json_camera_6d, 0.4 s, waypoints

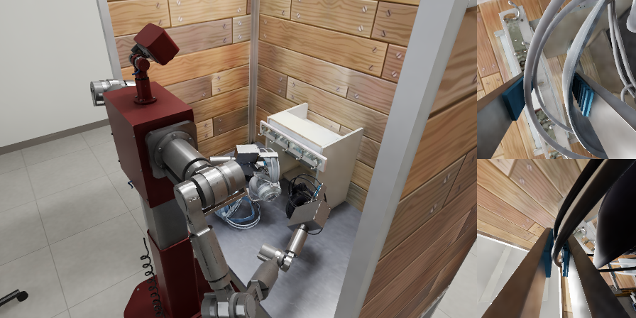R 291 106 1120, 48 -71 52, -44 32 84, 8. L 144 1 1331, 98 -4 22, -14 64 75, 45. Camera 1057, 0 -83 -56
{"right": {"position": [0.291, 0.106, 1.120], "rotation": [0.759, 0.631, 0.160, -0.440, 0.317, 0.840], "gripper": 0.008}, "left": {"position": [0.144, 0.001, 1.331], "rotation": [0.168, 0.765, -0.622, -0.144, 0.643, 0.752], "gripper": 0.045}}

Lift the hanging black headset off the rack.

{"right": {"position": [0.291, 0.106, 1.119], "rotation": [0.759, 0.631, 0.160, -0.440, 0.317, 0.840], "gripper": 0.000}, "left": {"position": [0.166, 0.002, 1.306], "rotation": [0.177, 0.867, -0.466, -0.138, 0.491, 0.860], "gripper": 0.001}}
